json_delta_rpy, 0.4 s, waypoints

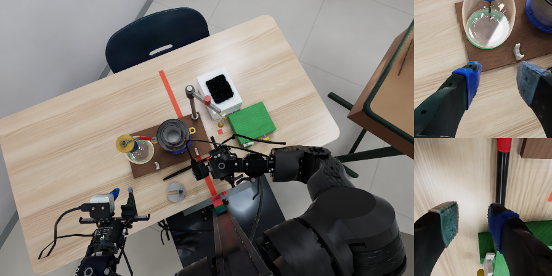R 185 -76 63, 11 -13 -99, 99 0 11, 22. L 210 221 190, 73 -28 -62, -36 -93 0, 31. Camera 144 1 770, 18 -8 -98, -41 -91 0

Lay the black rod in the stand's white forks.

{"right": {"position": {"x": 16.7, "y": -0.1, "z": -8.2}, "rotation": {"roll": -0.1, "pitch": 0.0, "yaw": 0.7}}, "left": {"position": {"x": 0.1, "y": 0.3, "z": 0.1}, "rotation": {"roll": 0.0, "pitch": 0.0, "yaw": 0.1}, "grip": 0.35}}
